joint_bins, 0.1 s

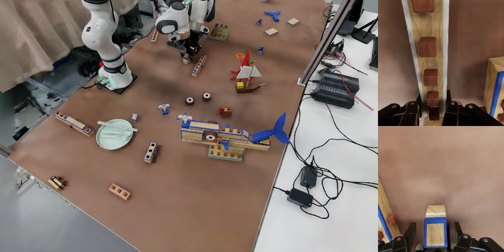R joints 19 10 31 -155 10 172 133, 266 -170 49, 0 19 -98, -100 4 0, 60. L joints -51 43 -18 -110 -8 173 -142, 266 -134 18, -1 -42 -91, 100 -3 0, 32. Camera 838 -1160 901, -28 50 -82, 88 48 -1

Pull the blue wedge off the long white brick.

128 128 128 128 128 128 128 173 128 128 128 128 128 128 128 1
